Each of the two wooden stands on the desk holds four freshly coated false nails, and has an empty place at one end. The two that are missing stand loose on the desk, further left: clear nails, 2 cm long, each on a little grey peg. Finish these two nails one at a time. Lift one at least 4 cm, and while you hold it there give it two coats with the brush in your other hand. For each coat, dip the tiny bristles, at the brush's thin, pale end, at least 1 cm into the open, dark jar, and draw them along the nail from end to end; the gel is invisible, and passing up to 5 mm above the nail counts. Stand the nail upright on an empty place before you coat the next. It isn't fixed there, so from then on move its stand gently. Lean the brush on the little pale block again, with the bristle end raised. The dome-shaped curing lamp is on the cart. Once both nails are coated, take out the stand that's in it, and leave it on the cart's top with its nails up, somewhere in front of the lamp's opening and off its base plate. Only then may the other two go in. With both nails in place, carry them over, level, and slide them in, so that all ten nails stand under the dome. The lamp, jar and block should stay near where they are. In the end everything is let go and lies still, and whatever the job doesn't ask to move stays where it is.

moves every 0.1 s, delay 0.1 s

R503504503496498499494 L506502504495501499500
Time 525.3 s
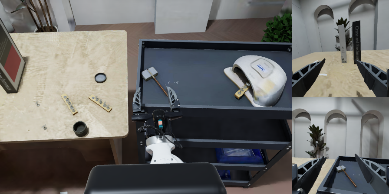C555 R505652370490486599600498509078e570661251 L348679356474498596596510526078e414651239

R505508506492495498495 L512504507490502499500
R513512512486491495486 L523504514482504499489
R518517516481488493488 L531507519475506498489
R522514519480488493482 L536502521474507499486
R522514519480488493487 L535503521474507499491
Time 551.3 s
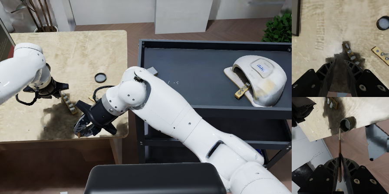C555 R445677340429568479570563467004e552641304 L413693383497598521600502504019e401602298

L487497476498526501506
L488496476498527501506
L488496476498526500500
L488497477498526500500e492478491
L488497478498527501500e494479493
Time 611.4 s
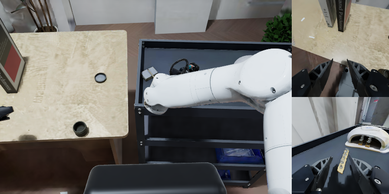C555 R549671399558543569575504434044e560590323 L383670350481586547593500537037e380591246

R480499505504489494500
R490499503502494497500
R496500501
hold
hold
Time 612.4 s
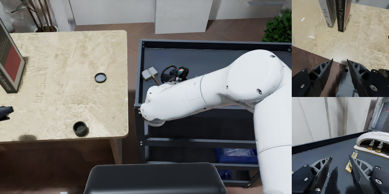C555 R542671401551535579584501446045e555591324 L383670350481586547593500537037e380591246

hold
hold
hold
hold
hold
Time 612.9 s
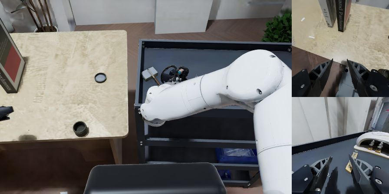C555 R542671401551535579584501446045e555591324 L383670350481586547593500537037e380591246

done
